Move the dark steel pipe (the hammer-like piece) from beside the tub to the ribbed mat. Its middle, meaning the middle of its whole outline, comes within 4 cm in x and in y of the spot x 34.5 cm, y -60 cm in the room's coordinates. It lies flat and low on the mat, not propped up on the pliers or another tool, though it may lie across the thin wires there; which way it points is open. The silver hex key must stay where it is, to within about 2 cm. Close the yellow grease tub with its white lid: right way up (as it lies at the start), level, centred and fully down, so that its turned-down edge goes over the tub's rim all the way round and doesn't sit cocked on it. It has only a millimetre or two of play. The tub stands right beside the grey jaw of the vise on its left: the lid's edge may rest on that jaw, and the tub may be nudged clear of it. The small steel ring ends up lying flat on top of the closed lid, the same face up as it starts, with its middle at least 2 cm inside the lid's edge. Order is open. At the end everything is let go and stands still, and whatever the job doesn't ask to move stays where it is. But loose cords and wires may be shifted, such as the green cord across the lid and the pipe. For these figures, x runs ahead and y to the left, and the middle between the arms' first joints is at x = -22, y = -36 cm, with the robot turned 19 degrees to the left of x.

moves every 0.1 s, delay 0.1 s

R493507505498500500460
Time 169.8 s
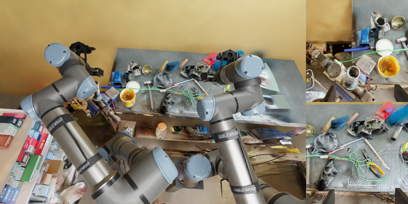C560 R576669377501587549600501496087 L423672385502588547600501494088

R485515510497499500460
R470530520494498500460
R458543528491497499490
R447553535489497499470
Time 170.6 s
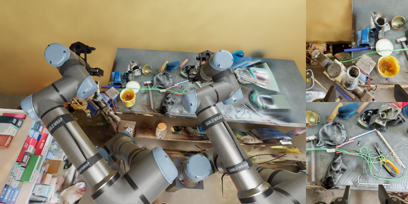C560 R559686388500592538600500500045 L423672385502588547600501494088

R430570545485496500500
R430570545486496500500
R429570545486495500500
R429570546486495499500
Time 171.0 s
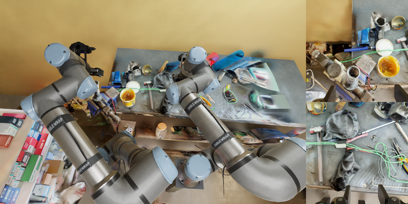C560 R542703399500596527600500503044 L423672385502588547600501494088

R429570546486495499500
R430570546486496499500
R430571545486496499500
R432574543487496500500
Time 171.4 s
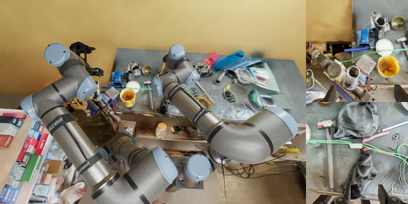C560 R525720409500599515600499507044 L423672385502588547600501494088

R434576542487496500500
R440578537489497500500
R446579533491497500500
R456574525494498500500
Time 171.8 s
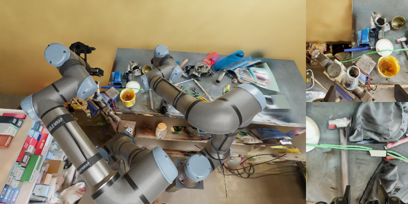C560 R510738419500600504599500510044 L423672385502588547600501494088

R464568520496499500500
R474555514
R481544509
R487529506
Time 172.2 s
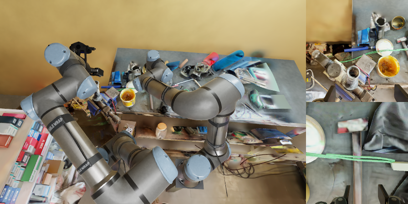C560 R501754424500600500599500512044 L423672385502588547600501494088

R492518503
R495509502
R497505501
R498502501
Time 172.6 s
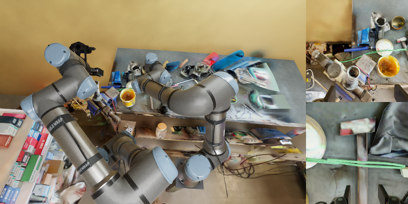C560 R498759425500600500599500511044 L423672385502588547600501494088

hold
hold
hold
hold
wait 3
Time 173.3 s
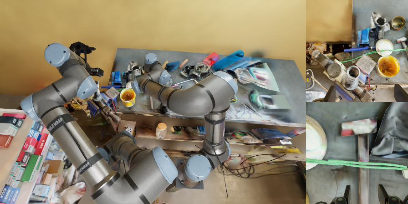C560 R498760425500600500599500512044 L423672385502588547600501494088

R501510499
R501520499
R501531499
R502539499
R502537499
R502534499
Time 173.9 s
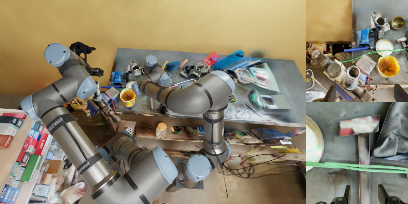C560 R498766426500600500599500512044 L423672385502588547600501494088

R501524499
R501516499
R501509499
R501505499
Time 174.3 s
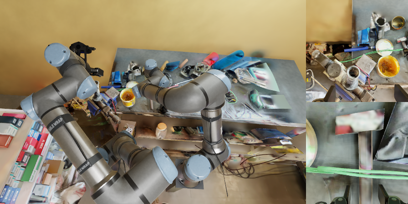C560 R498772425500600500599500512044 L423672385502588547600501494088

R501503499
R501502499
hold
hold
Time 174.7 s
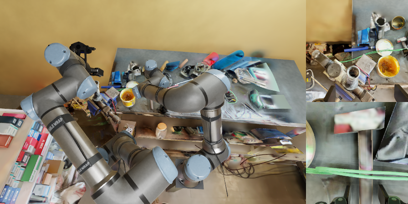C560 R498773425500600500599500512044 L423672385502588547600501494088

R501499500500499500460
R500498500500499500460
R500498500500499500460
R500498500
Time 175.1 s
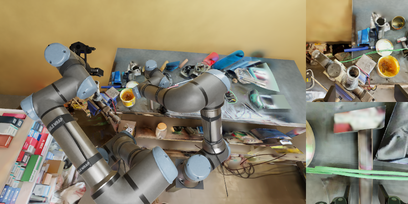C560 R498773425500600500599500512038 L423672385502588547600501494088

R500498501500500500470
R500497501500500500482
R495490498496500500482
R490484496493500499482
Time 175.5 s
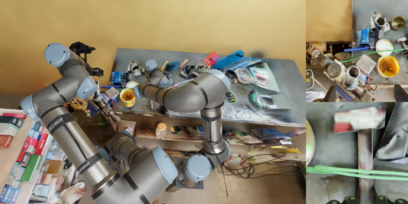C560 R498773425500600499599500512018 L423672385502588547600501494088

R487476488487500499490
R485471481483500498490
R489470467479500498490
R494470456475500498490
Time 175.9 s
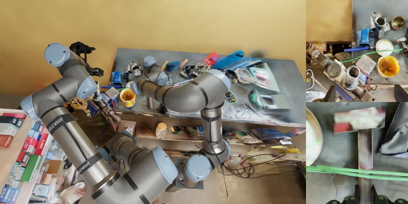C560 R496768423502599490599500512018 L423672385502588547600501494088

R499475444477500498490
R503479437479500498490
R506486431485500498490
R507492427490500499490
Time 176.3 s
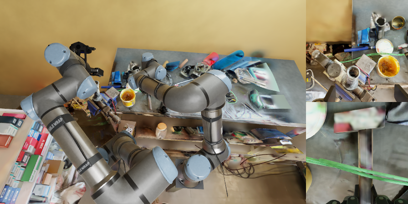C560 R496762410504596471599500513018 L423672385502588547600501494088

R509497424493500499490
R510500422496500500490
R510502422
R510503423498500500490
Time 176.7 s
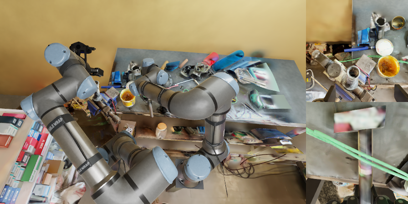C560 R498760393505593465599500513018 L423672385502588547600501494088

R509503429
R508503435
R506503448
R505503458499500500490
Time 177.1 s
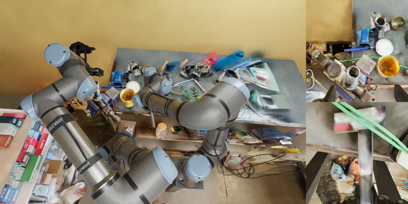C560 R501761375505593463599500513018 L423672385502588547600501494088

R503502472
R502502483
R501501491
R500501495
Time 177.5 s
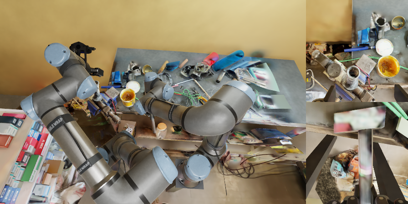C560 R502761368505593463599500513018 L423672385502588547600501494088

R499501498
hold
hold
hold
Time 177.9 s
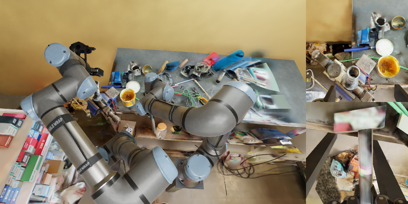C560 R502761367505593463599500513018 L423672385502588547600501494088

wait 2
R505491500503503500490 L500500500500500500461
R510482499506506500490 L500500500500500500461
R523464500513514499490 L500500500500500500461
R534448501519520499490
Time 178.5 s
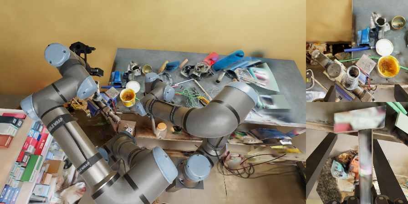C560 R503760366504593464599500511018 L423672385502588547600501494082

R551443504522530497490 L500500500500500500472
R565442506523537496490 L500500500500500500487
R578456510519544496490 L506504508498505501500
R587469513515549495490 L512507516496510502500
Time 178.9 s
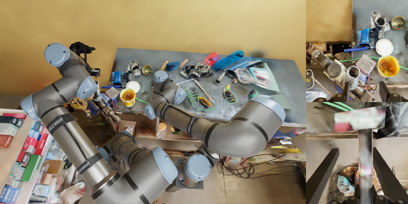C560 R513747367500598480599498488018 L423672385502588547600501494049

R593483515511552495490 L524514533492520505500
R595493517508554496490 L534520547489529507500
R597499517506555496490 L544526560485537509500
R598503518504555496490 L550531569483542511500
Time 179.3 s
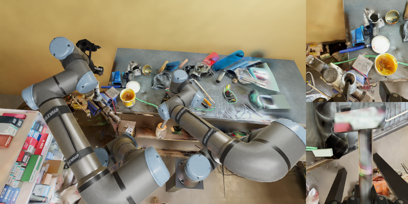C560 R534742372497600491586498448018 L427675392505591541598503480049

R598504518504555496490 L555534574482546512500
R599505518503555496490 L557536577481547512500
R599507517503555496490 L558539577481549511500
R600508517503555497490 L558541576480549511500
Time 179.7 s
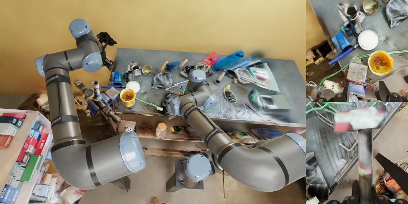C560 R558743377498600496553498415018 L439682410509597524584506445049

R595513516503551497490 L557546573480550510500
R591518514502546498490 L556549571479550509500
R579522510501537498490 L553554567478550508500
R569525507501529499490 L551558563477550507500
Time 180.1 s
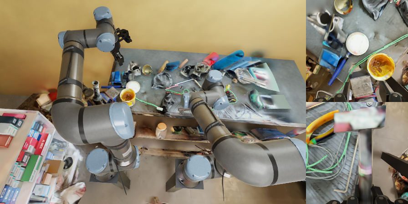C560 R580746381499600499513499401018 L452693428507600504554500416049

R553523505501521499490 L548564558477550506500
R541520503501515499490 L546568555476550505500
R527514502500509499490 L544573550475550503500
R517509501500506500490 L542577547474550503500
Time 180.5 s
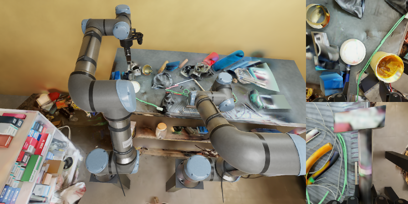C560 R594751383499600500493500400018 L463707443499599483516484403049

R510505500500503500490 L540580545474549502500
R506502501 L538582543473548502500
R503500501 L531583533475542503500
R502500501 L524584524478536503500
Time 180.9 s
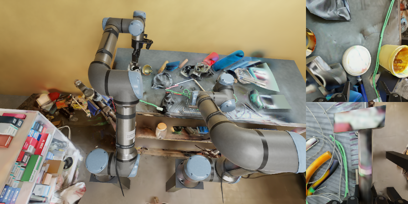C560 R597753383499600500490500401018 L472726455486593465477463410049

L514578512482526504500
L507571503486518504500
L502556499490511504500
L500544497493507503500
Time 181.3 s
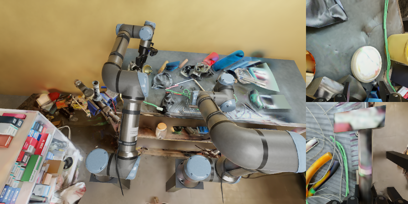C560 R597753383499600500489500401018 L476744459474586455458449425049

L500529497496504502500
L500519498497502501500
L501511498
L501507499
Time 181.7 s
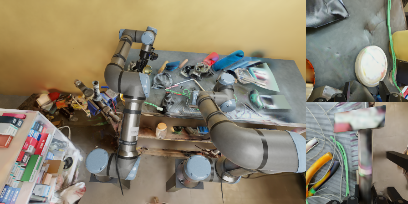C560 R597753383499600500489500401018 L476752458471583453456445429049

L501504499
L501502499
hold
hold
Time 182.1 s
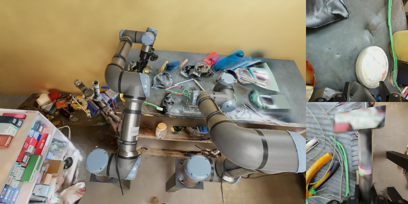C560 R597753383499600500489500401018 L476753458471583452456444430049

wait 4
R507507502 L496508495
R513515505 L492516490
R525529510500499500490 L488526484
R535541514 L483531480
R536546515500498500490 L481533479
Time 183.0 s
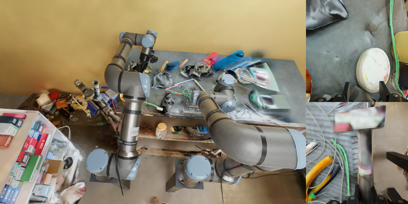C560 R600756384499600500490500401018 L475758456470582452456443430049

R535547514 L481532480
R525543510 L484526483
R517537507 L487520487
R510530504 L490516490
